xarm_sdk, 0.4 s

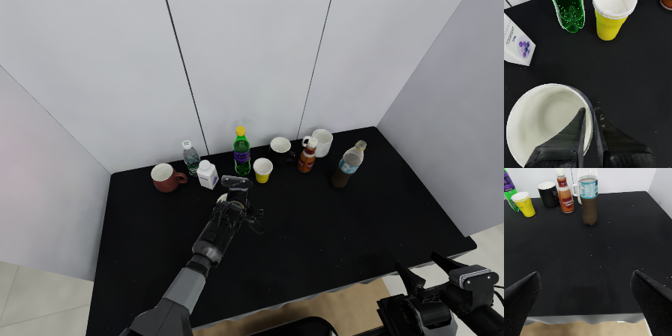R 99 -300 184, 87 1 -50, -2 -100 -5, 100. L 371 95 124, 46 -19 -87, -37 -93 0, 9. Camera 85 127 758, 55 -13 -82, -23 -97 0
right.set_servo_cartesian([99.4, -300.3, 183.6, -174.4, -59.9, -5.8])
right.set_gripper_position(850)
left.set_servo_cartesian([371.2, 95.1, 123.6, 179.8, -29.7, -21.8])
left.set_gripper_position(75)

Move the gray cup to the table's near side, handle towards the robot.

left.set_servo_cartesian([331.9, 52.6, 117.2, 179.7, -29.5, -15.6])
left.set_gripper_position(3)
